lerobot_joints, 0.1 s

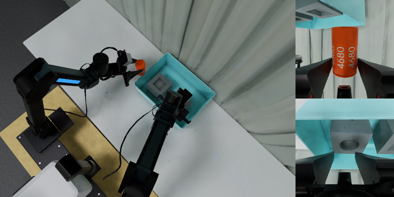R joints 23 126 97 -25 13 17, 520 -60 128, 57 3 -82, -6 100 0, 41. L joints -1 112 48 49 27 7, 501 186 191, 86 -44 -24, 46 89 -1, 46. Camera 239 -163 1101, 20 22 -96, 74 -67 0
{"right_j1.pos": 22.7, "right_j2.pos": 126.5, "right_j3.pos": 96.9, "right_j4.pos": -24.9, "right_j5.pos": 13.1, "right_j6.pos": 17.2, "right_grip.pos": 49, "left_j1.pos": -1.0, "left_j2.pos": 111.7, "left_j3.pos": 48.2, "left_j4.pos": 49.1, "left_j5.pos": 26.8, "left_j6.pos": 7.0, "left_grip.pos": 54}

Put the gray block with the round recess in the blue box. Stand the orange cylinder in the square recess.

{"right_j1.pos": 20.4, "right_j2.pos": 119.4, "right_j3.pos": 88.0, "right_j4.pos": -22.0, "right_j5.pos": 12.7, "right_j6.pos": 15.2, "right_grip.pos": 49, "left_j1.pos": -6.3, "left_j2.pos": 115.1, "left_j3.pos": 51.8, "left_j4.pos": 50.6, "left_j5.pos": 21.9, "left_j6.pos": 5.2, "left_grip.pos": 20}
